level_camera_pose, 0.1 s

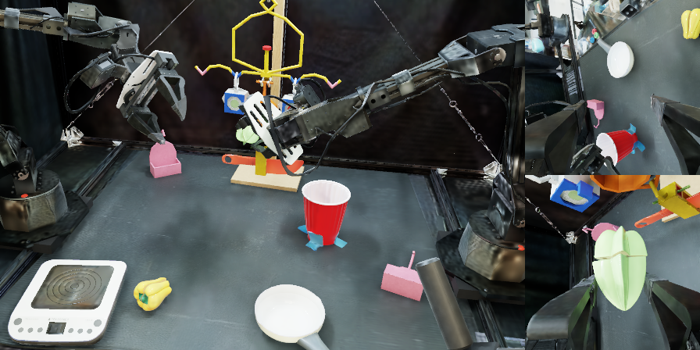R -17 411 934, -44 43 79, 61 79 -8, 42. L -149 342 799, 47 56 -68, -58 78 23, 62. Camera 618, 2 47 88, 100 -4 0
R496603484456543579561579492042 L463585450547556432442578523062

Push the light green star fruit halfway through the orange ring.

R499601486459542581559580489039 L463585448547555431443579524063
